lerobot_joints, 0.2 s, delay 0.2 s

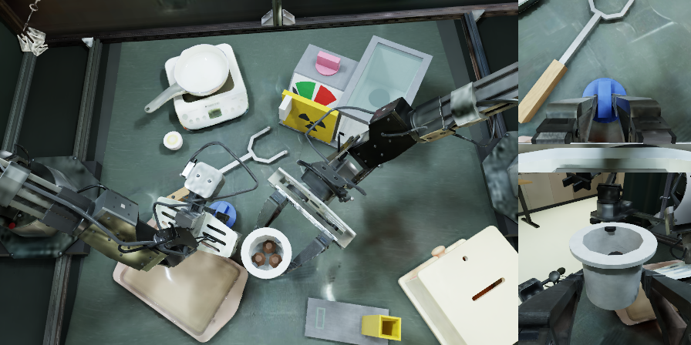R joints -4 21 32 125 64 -152, -130 29 156, -70 71 -7, 71 70 0, 53. L joints -25 10 37 45 48 -120, -35 126 37, 46 -28 -84, -47 -88 4, 16. Camera -222 9 732, 36 5 -93, -3 -100 -7
{"right_j1.pos": -4.4, "right_j2.pos": 21.4, "right_j3.pos": 32.1, "right_j4.pos": 124.7, "right_j5.pos": 64.0, "right_j6.pos": -151.5, "right_grip.pos": 87, "left_j1.pos": -24.6, "left_j2.pos": 10.1, "left_j3.pos": 37.4, "left_j4.pos": 45.3, "left_j5.pos": 48.3, "left_j6.pos": -120.0, "left_grip.pos": 26}

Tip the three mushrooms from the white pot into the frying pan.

{"right_j1.pos": -4.4, "right_j2.pos": 21.4, "right_j3.pos": 32.1, "right_j4.pos": 124.7, "right_j5.pos": 64.0, "right_j6.pos": -151.5, "right_grip.pos": 68, "left_j1.pos": -24.1, "left_j2.pos": 11.6, "left_j3.pos": 38.3, "left_j4.pos": 45.1, "left_j5.pos": 48.3, "left_j6.pos": -120.6, "left_grip.pos": 0}
